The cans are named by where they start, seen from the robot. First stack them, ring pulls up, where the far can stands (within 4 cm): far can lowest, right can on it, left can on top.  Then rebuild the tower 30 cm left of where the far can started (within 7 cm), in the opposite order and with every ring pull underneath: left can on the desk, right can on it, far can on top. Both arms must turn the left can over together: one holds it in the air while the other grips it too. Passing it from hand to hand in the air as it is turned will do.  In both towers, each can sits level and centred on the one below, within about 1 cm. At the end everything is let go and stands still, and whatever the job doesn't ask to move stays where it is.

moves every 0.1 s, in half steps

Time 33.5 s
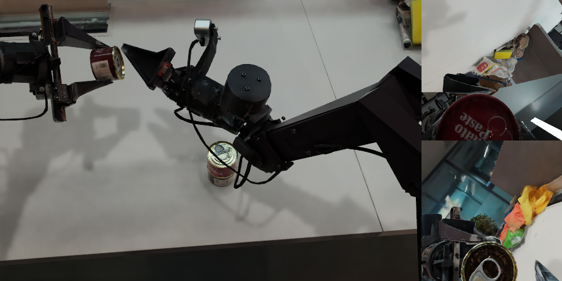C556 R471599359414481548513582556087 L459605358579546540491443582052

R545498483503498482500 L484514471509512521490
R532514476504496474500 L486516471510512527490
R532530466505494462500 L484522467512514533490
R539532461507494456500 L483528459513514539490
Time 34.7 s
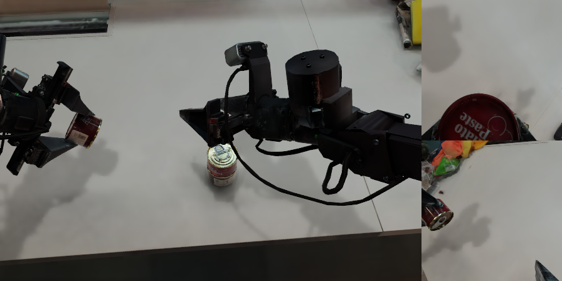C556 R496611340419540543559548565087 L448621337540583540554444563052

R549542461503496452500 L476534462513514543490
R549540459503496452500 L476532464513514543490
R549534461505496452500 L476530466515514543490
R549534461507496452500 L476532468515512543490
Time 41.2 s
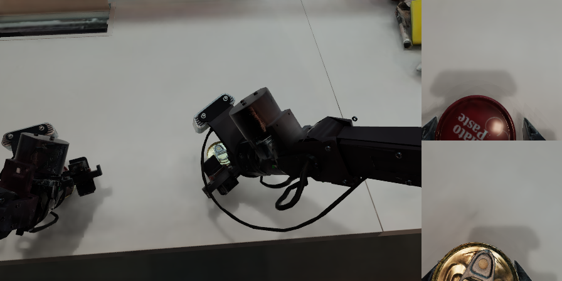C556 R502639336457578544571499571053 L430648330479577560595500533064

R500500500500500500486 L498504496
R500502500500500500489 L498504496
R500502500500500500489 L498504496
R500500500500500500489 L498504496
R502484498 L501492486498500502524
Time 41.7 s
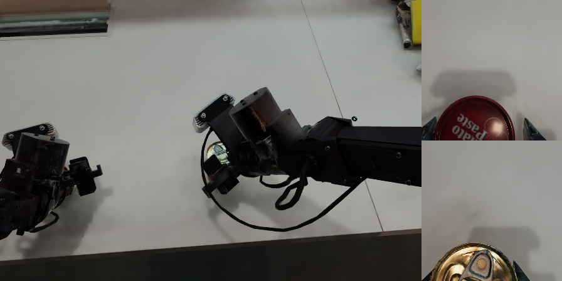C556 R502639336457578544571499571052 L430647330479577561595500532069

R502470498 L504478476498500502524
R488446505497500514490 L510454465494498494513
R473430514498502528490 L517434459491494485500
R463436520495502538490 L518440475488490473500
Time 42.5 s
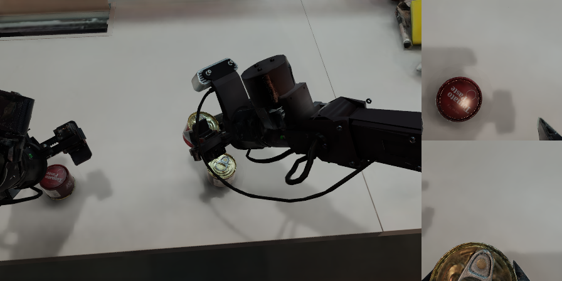C556 R493624341434562543568525568052 L435630328496584553588478541087

R452454523495502548490 L519468509483490459500
R452452525495504548490 L519468509483490457500
R452450525495504548490 L521466509483490457500
R454450523495502550490 L523466512485490457500
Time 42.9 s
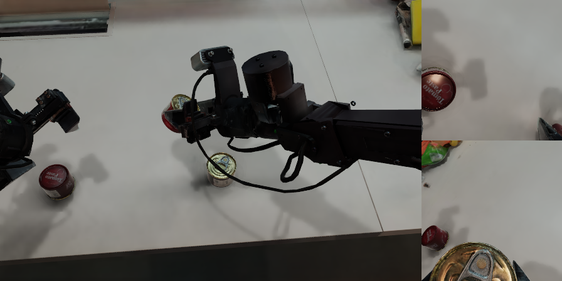C556 R484618347420542542559549564052 L438621332517587546575458551087

R456448523497502550490 L523464512485490457500
R456446523497502550490 L521464511483488457500
R456444523497504550490 L521462511483488455500
R456442523497504550490 L523462510483490455500
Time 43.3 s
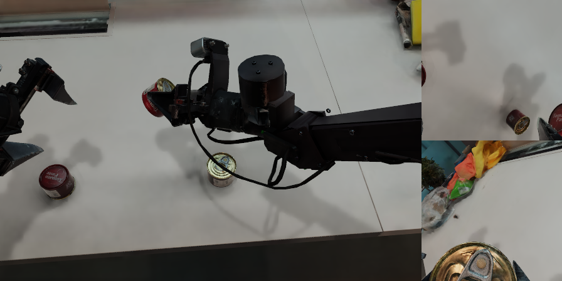C556 R477613351412520544545566560052 L441614336535584542558445560087

R456436523499504550490 L523460510485490455500
R458436523499504550490 L523458512485490455500
R460438525497504550490 L523458512483490455500
R464440524497504550490 L525458512483490455500
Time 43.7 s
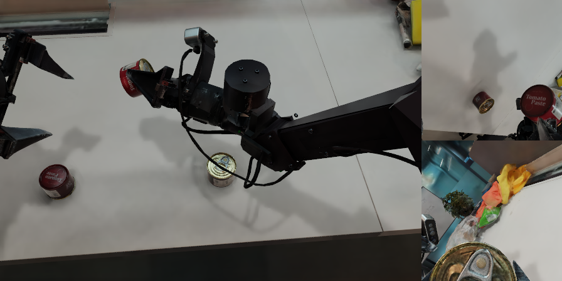C556 R468606356411497545526578557052 L443607340553575539538438568087

R466442522497504548490 L525456512483490455500
R475450514499504538490 L523454514485488453500
R485458511500504528490 L523454514485488453500
R496470506501502518490 L521454513485490455500
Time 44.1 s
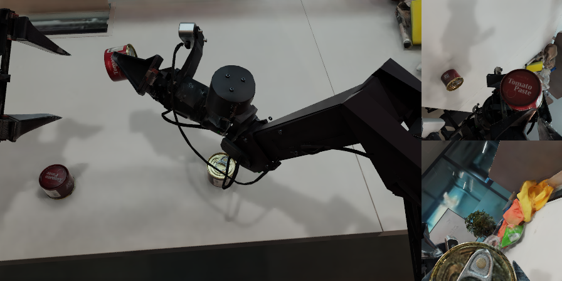C556 R464601359414481547512582555052 L446599344568563539516437576087

R500478502501502510490 L519456513487492459500
R502482500502502506490 L515466509490494467500
R500482500 L516472507492496471500
R500482500 L514474507494496476500
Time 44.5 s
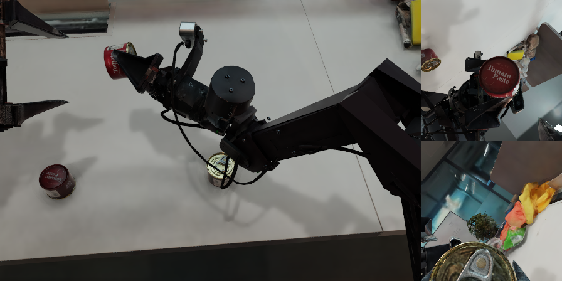C556 R464600359414480548511583555052 L448594346575553539502439579087

R500482500 L512476505493496478500
R502484500 L510478503493496480500
R502484500 L510480501493498482500
R502486498 L510480501493500482500
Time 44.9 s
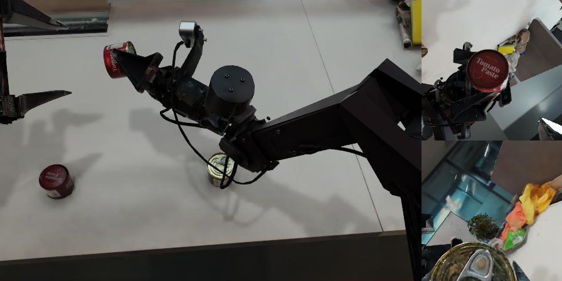C556 R463600359415480548511583555052 L449591348579547541493441581087

R500486498 L510480503493500480500
R500486498 L508484501495500484500
R502486498 L506488498499500490500
R502486500 L506494494498502494500
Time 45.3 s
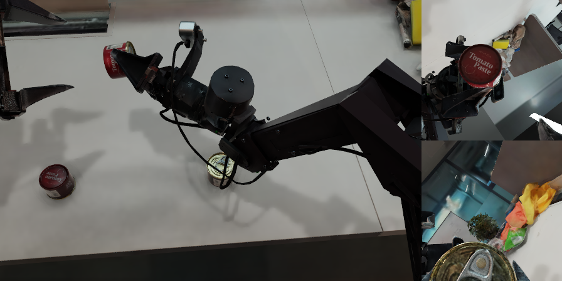C556 R463600359415479548511583555052 L450590349580543541489443582087

R502486500 L506492494498502494500
R502486500 L506492494498502494500
R502486500 L506492494498502494500
R502486500 L507492492498502494500
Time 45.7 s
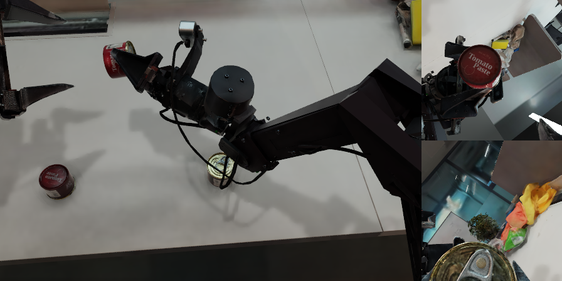C556 R463600359415479548510583555052 L450590349580543541488443582087

R502488500 L507494492498504494500
R502492500 L507494492498504496500
R500494498 L507494492498504496500
R500494498 L507494492498504494500
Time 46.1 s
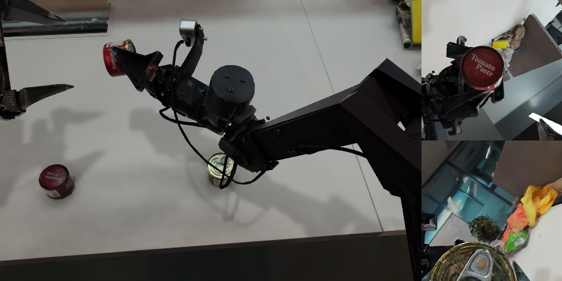C556 R464599359415478548510583555052 L450590349580543541488443582087

R500496498 L506494494498504494500
R500496498 L506494494498504494500
R500496498 L504494494
R500496498 L504494494
R500496498 L504492494
L506492494
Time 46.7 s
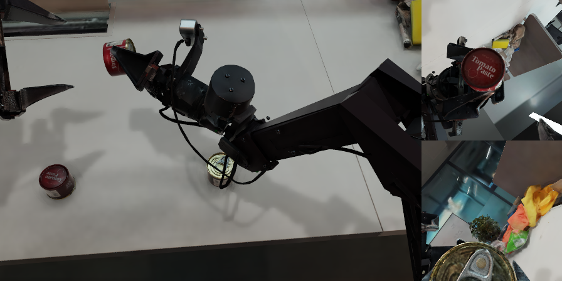C556 R464599359415478548510583556052 L450590349581543541488444582087

L507494492
L507494492
L506494494
L514502501
L522512507
L537528523
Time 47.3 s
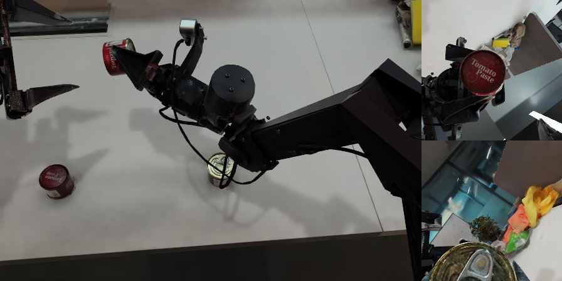C556 R464598359415478548510583556052 L452591350581542540489443582087

L546540533
L538534533
L542526529
L548526529
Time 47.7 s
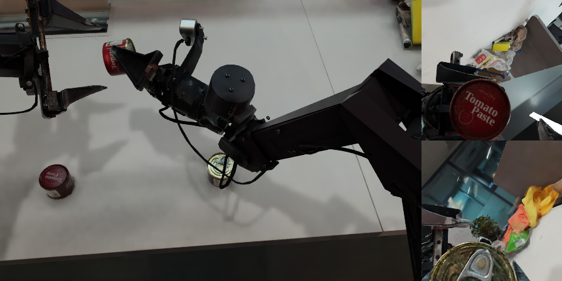C556 R464598359415478548510583556052 L458598356581542540489444582087

L543522521
L529512514
L514504507
L510502501
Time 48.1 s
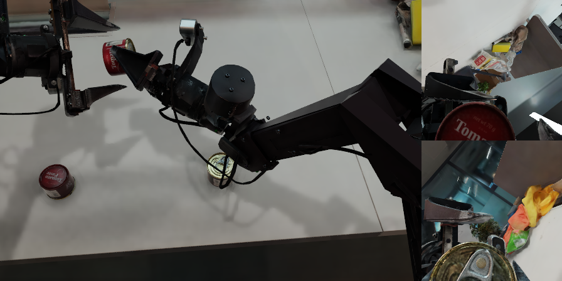C556 R464598359415478548510583556052 L465601359581542540488443582087

L506502498498500498460
L504500496498500498460
L502498496498502498467
L502498496498502498486
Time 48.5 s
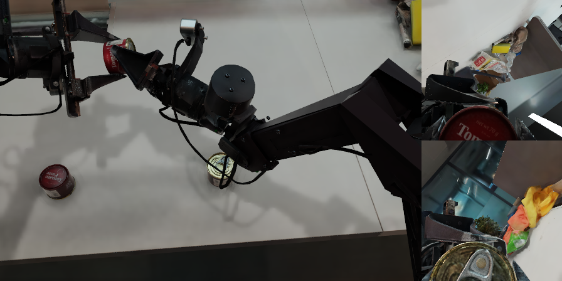C556 R464598359415478548510583556052 L465602359581542541488444582052

L502496496498502498490
L502496496498502498490
L502496496498502498490
R500500500500498500514 L502496496
R500500500500498500513 L502496496
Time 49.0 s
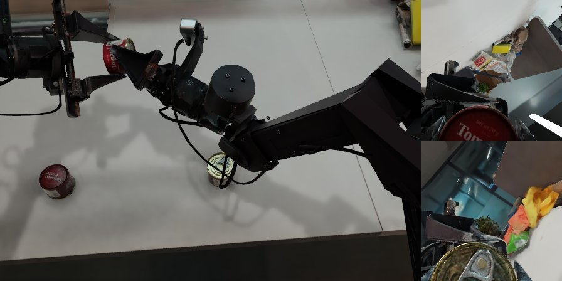C556 R464598359415477548509582556059 L465602359581542540488444582052

R500502500500500500509 L502496496
R500506502 L502496498
R500506502 L502496498
R498508502 L502496498
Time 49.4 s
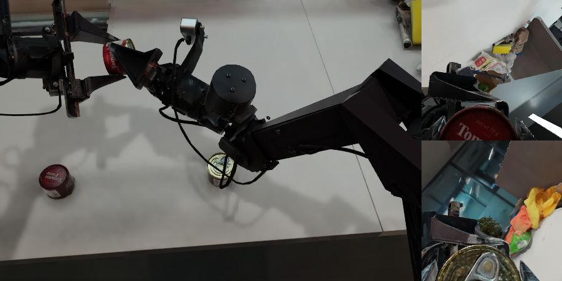C556 R464597359415476548509582556063 L465602359581542540488445582052

R516506503498500498524 L486498497
R532504506498500498524 L468500494
R552510497501498488513 L463510481505506512490
R567518488501498478500 L468518470510512527490
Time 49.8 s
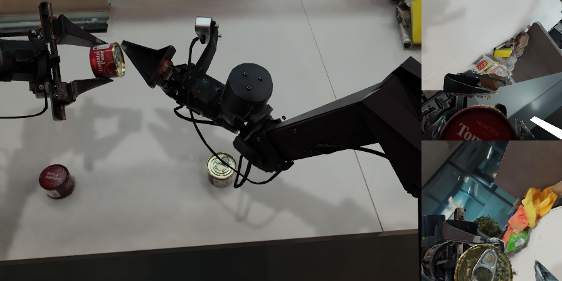C556 R471597358415479547511582557087 L459604358579546540491443582052

R545520489501498478500 L482514473509512523490
R531534482500498470500 L484514471510512527490
R530554470501496460500 L484518465514512533490
R538558466503496452500 L481524459515514541490
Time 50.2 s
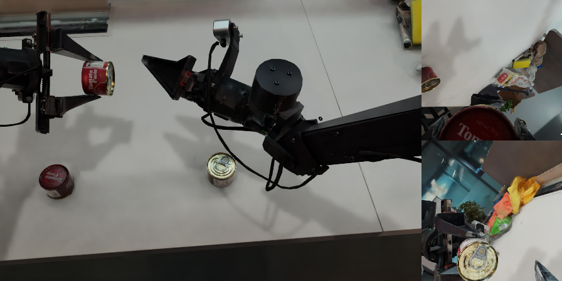C556 R479600353411493546524577559087 L456607352572558538508438578052

R540560467503496450500 L483526459513516543490
R540560465503496450500 L481532459511514543490
R542564465501496450500 L481530457513514543490
R544566465501496450500 L479530458513514543490
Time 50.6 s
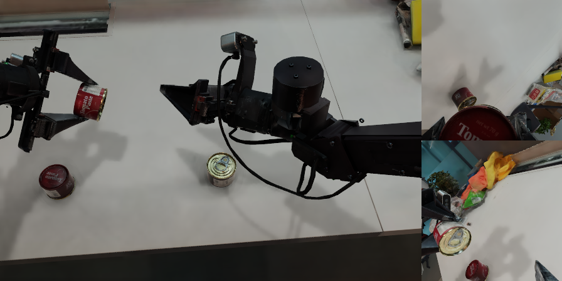C556 R487607347412516544543565563087 L452612345557573538532438571052

R545566463501496450500 L479528460513516543490
R547566463501498448500 L479530460511514543490
R549564463501498448500 L479530460511514543490
R551566463501498448500 L477530460513514543490
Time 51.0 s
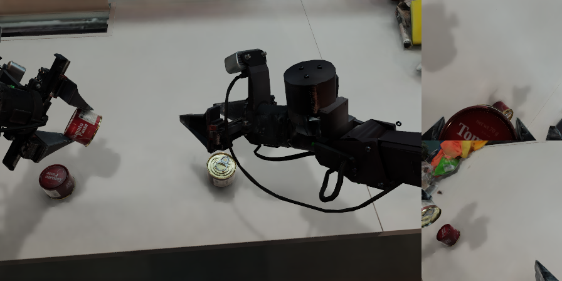C556 R494613341418536544557550565087 L449617338542582539552443564052

R549566461501496450500 L476528462513514543490
R549564459501496450500 L476526464513514543490
R551562459501498448500 L476526466515512543490
R553560459501498448500 L474526468515512545490
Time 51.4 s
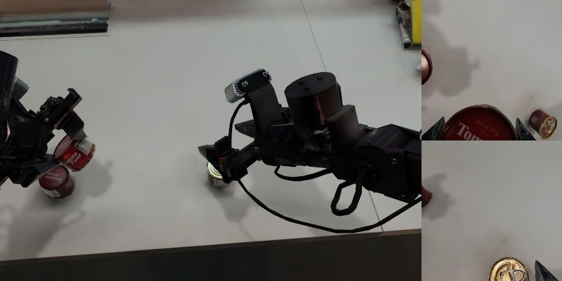C556 R503621333432558544568527568087 L445623329521588543573456553052

R555562460499498448500 L474526468515512545490
R555560462499498450500 L472524470515512545490
R553556463499498452500 L472524470513510543490
R536540474498498468500 L479514485510506529490
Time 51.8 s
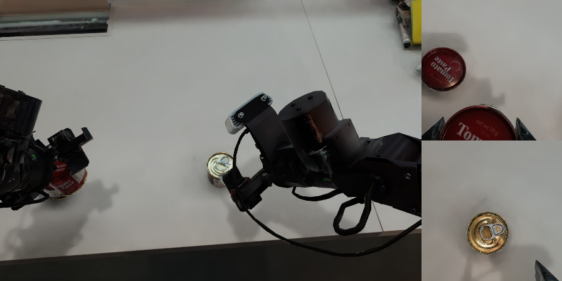C556 R511629327449573545571507570087 L441627323503587549586473543052

R527532482497498478500 L479514485510506529490
R521526485497498482500 L479514483512508533490
R519524487497500484500 L479514483510506531490
R515520491497500488500 L481510487510504527490
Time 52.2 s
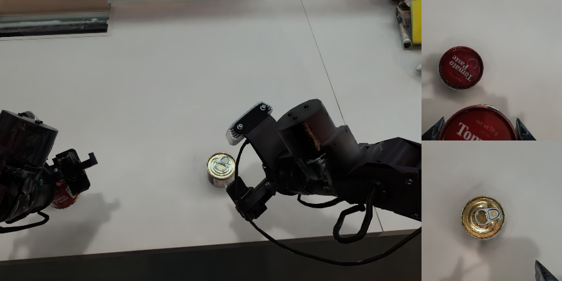C556 R513631325453576545571501571087 L439630319493585553591484537052

R511516493497500492500 L483508489509502523490
R509516493496500494500 L483508491509502521490
R508514495496500494500 L483506491507502518490
R508514495496500494500 L484506493507502518490
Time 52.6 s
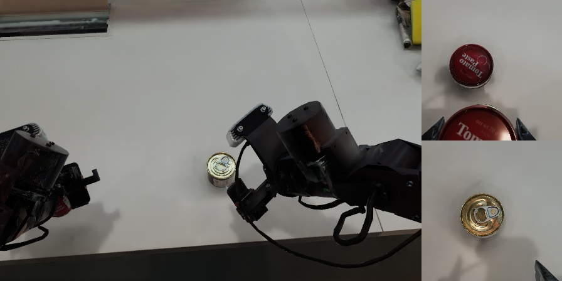C556 R514631325454576546571500571087 L437632316486581557594493533052

R508512497496500494500 L486506493507500518490
R506512496496500494500 L485506491507500518490
R506514496496500494500 L484502495507500515490
R506514496496500494500 L486500499505498510490
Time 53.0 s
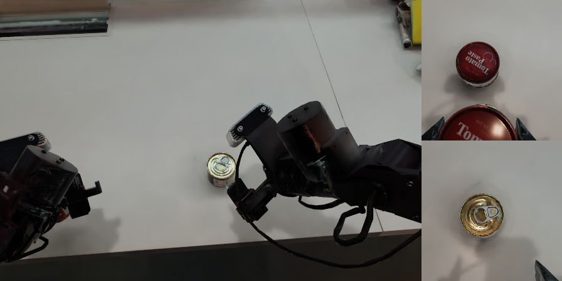C556 R514631325454576546571500571087 L436633315481578559595499531052

R506512496494500494500 L490498501504496506490
R506512496494500494500 L492498501504496504490
R506514494496500494500 L492498501502498504490
R506514494496500496500 L490498501502498506490
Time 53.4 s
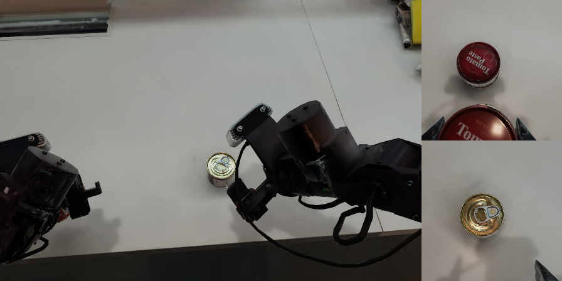C556 R514631325455577546571500571087 L436633315481578559595499531052

R506514496496500496500 L492498501502498504490
R506512496496500496500 L492498501502498504490
R506510496496500496500 L492498501502498504490
R506510496496500496500 L492500501502498504490
R506512496496500496500 L492500501
R506512496496500496500 L494498502
R506512496496500496500 L494498502
R504512496496500496500 L494500502
R504512496496500496500 L494500502
R504512496496500496500 L494500502
R504512496496500496500 L494498502
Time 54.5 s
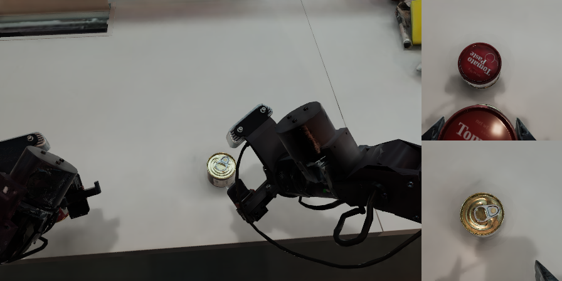C556 R514631324455577545571500571087 L436633315481578559595500532052

R504510496496500496500 L494498502
R504508496 L494500502
R504506498 L496500500
R504504498 L496500500
R502504498 L496500500
R502504498 L496500502
R502504498 L496500502
R502504498 L496498502
R502504498 L496498502
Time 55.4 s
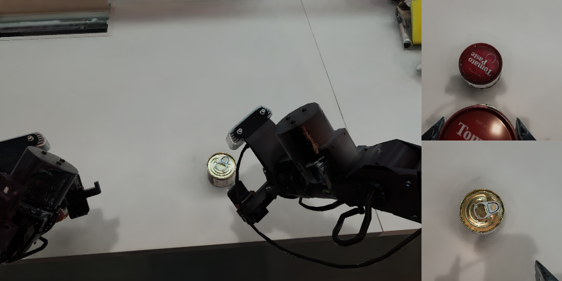C556 R514632324456578545571500571087 L436633315480578559595500532052

L496498502
L496498502
L496498502
L496498502
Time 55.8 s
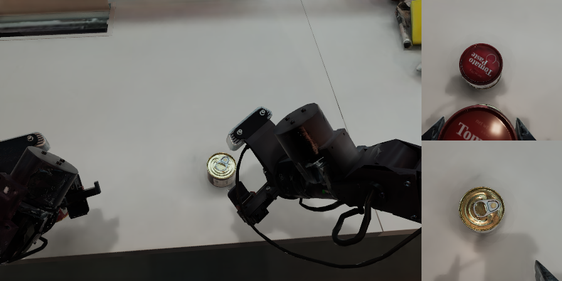C556 R514633324456578544571500571087 L435633315480578559595500532052

L496500500
hold
hold
hold
R493508510 L495502514
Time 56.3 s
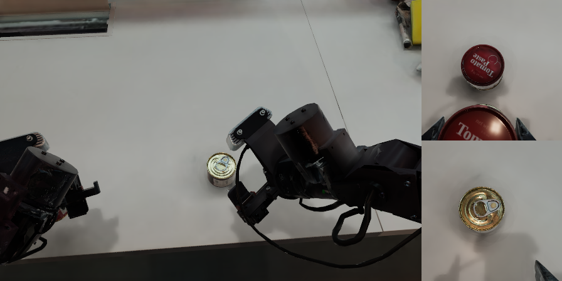C556 R514633324456578544571500571087 L435633315479577560595501533052

R485518517 L490502525
R468528532 L487504541
R457532541 L489504551
R459528539 L493500550
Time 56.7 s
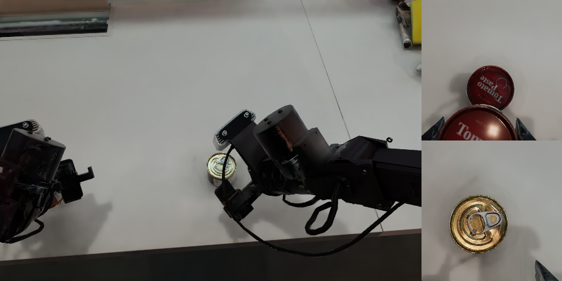C556 R510641329458580543571499570087 L431634322476578558594502535052

R466522534 L497498544502506498490
R470518528 L499498538
R474516522 L500500532
R479512517 L502498526
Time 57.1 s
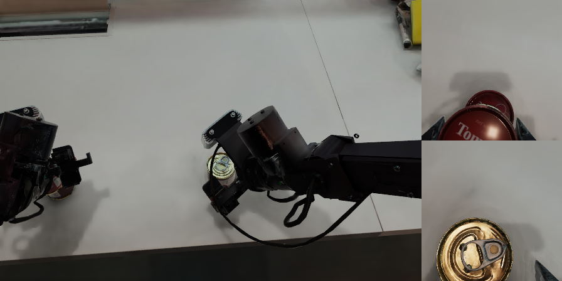C556 R506645333458580543571499570087 L429635328476577559594503534052

R483506513 L503498518
R487502511 L505502516
R487502509 L505506514
R489504509 L505508514
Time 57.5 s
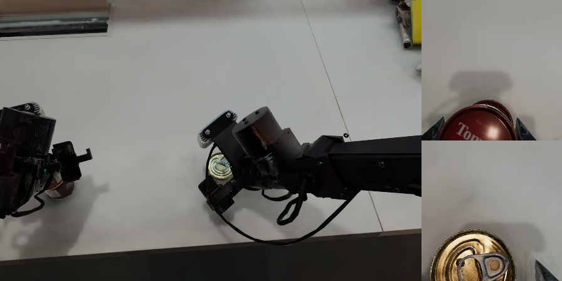C556 R504648335457579544571499570087 L428636331477577559594503533052

R489504507 L505510512
R489500507 L506512506
R492496505 L506512502
R494494504 L506508502
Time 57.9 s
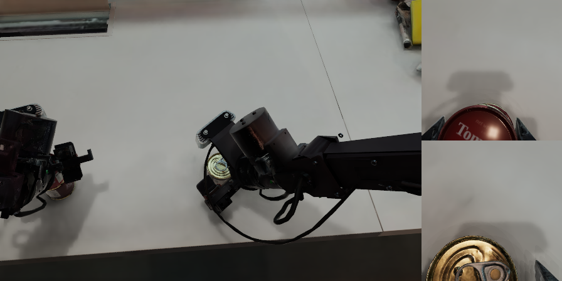C556 R503649335457579544571499570087 L428638331477577559594503533052

R494496502 L506504502
R494496502 L506502502
R496496504 L506502502
R496496504 L506502502
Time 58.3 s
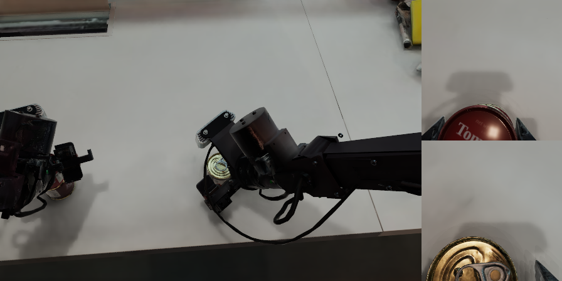C556 R503649335457579544571499570087 L428638331477577559594503533052

R494496502 L506502502
R494494502 L508502501
R496494502 L508502501
R496496502 L506502500
R496496502 L506502500
R496496502 L506502500
R496496502 L506502500
R496496502 L506502500
R496496500 L506502500
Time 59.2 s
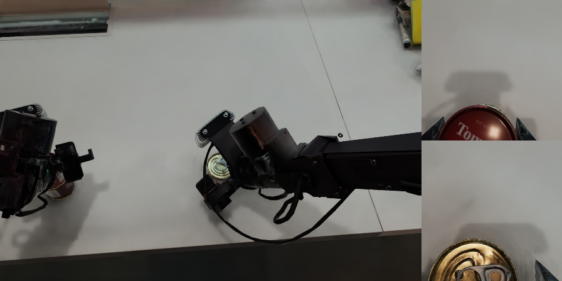C556 R503649336457579544571500571087 L428638332477577560594502533052

L504500498
hold
hold
hold
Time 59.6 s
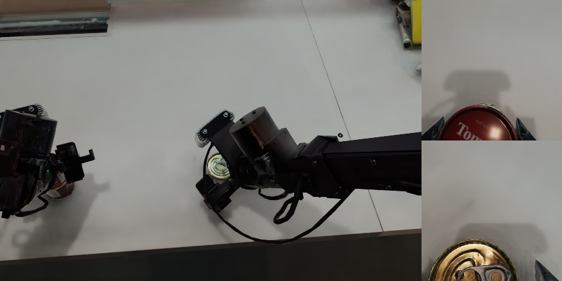C556 R503649336456579544571500571087 L429638332479577559595501532052

hold
L500500500
L500502500
R500498502500500500460 L500502500500500500514
R500498502500500500460 L498502500500500500514
R500500500500500500467 L498502500500500500510
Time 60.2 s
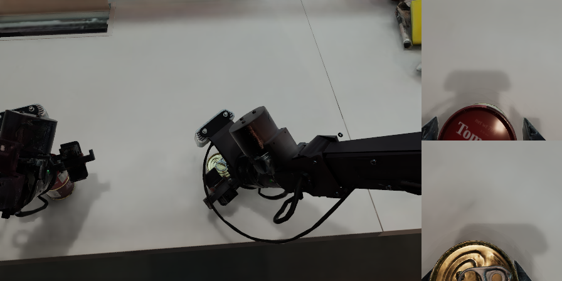C556 R503648336456578544571500571054 L429638332479577560595501532063

R500500500500500500486
R500500500500500500489
R500500500500500500489
R500500500500500500489
R500484500 L505488490500500500524
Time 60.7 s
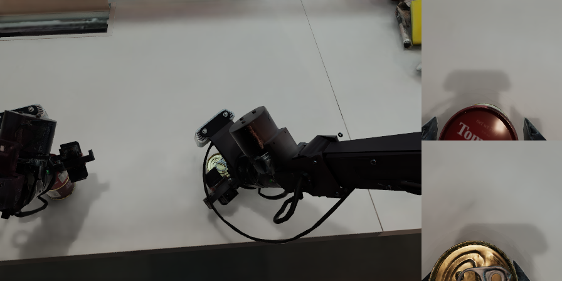C556 R503648336456579544571500571052 L429638331479577560595501532069

R500468500 L507476480500500500524
R487444507499500512490 L512452469497496492513
R475430514496502526490 L517434463495492486500
R465434520494502536490 L518442477490488473500
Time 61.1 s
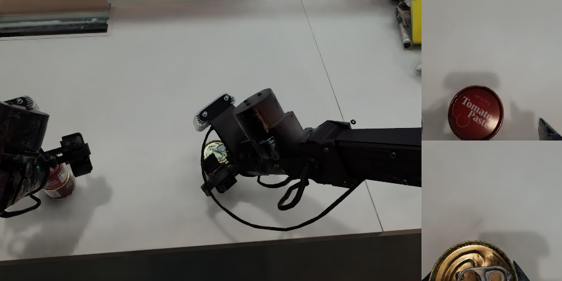C556 R500638337449574543570507571052 L432628327483579559594495533087

R458446521493504542490 L517462493484488465500
R454450521495504546490 L516472505485488461500
R452448525495504548490 L519474509485488459500
R452450525495502546490 L519474511485488459500
